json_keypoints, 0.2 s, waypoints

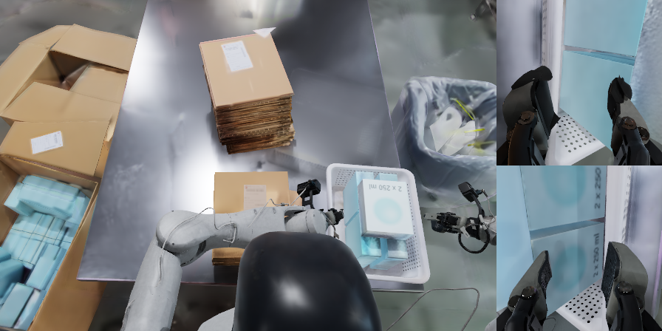R 437 -536 179, 43 59 -68, -5 -74 -67, 49. L 436 -224 181, 42 -53 -74, 7 -79 61, 48. Camera 56 55 1225, 47 0 -89, 3 -100 2
{"right": {"points": [386.3, -606.8, 261.4, 439.1, -510.2, 202.4, 435.9, -561.5, 156.1]}, "left": {"points": [385.2, -160.4, 269.9, 438.3, -250.8, 202.3, 433.4, -196.7, 160.7]}}

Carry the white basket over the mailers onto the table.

{"right": {"points": [374.4, -618.6, 301.3, 428.3, -523.7, 240.8, 422.9, -574.5, 195.2]}, "left": {"points": [379.0, -153.2, 309.3, 431.2, -243.1, 240.4, 426.9, -188.8, 199.8]}}
